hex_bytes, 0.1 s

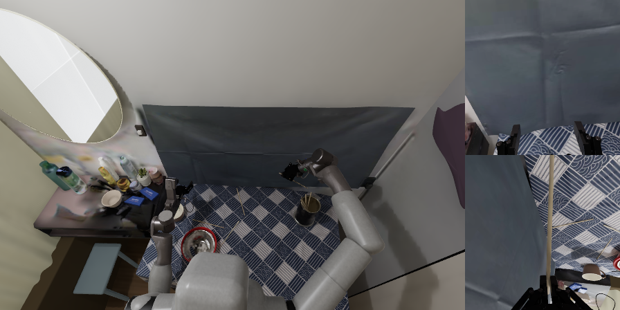R 230 876 633, -48 82 33, -29 20 -93, 4. L -288 940 639, 13 26 96, 99 1 -14, 70. Camera 1183, -2 75 66, 100 3 0

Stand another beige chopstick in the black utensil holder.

8488A46DD8886EF880FFF800800800800800800000
